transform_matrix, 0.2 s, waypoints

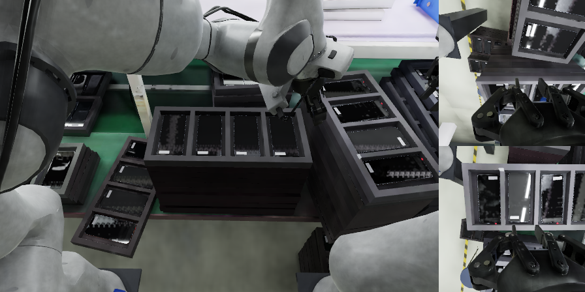R 428 -538 494, -4 21 -98, 99 17 -1, 42. L 375 -230 491, 6 -37 -93, 99 16 0, 42. Camera -123 -5 991, 62 1 -79, 2 -100 0
right matrix: -0.161 0.986 -0.044 0.428 0.963 0.167 0.211 -0.538 0.215 -0.008 -0.977 0.494; gripper: 0.042
left matrix: -0.152 0.986 0.062 0.375 0.915 0.164 -0.369 -0.230 -0.374 0.001 -0.927 0.491; gripper: 0.042

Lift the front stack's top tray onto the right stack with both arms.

right matrix: -0.171 0.984 -0.043 0.428 0.960 0.176 0.216 -0.538 0.220 -0.004 -0.976 0.494
left matrix: -0.162 0.985 0.064 0.374 0.915 0.174 -0.364 -0.230 -0.370 0.000 -0.929 0.492
